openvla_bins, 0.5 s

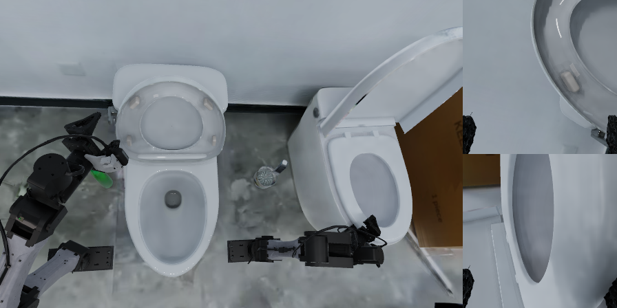R 516 268 1191, 54 -51 67, -44 52 74, 93. L -308 -58 753, 35 -76 56, 20 64 75, 93. Camera 1591, 18 -31 -93

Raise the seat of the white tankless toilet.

134 124 130 127 128 129 254 128 128 128 128 128 128 251
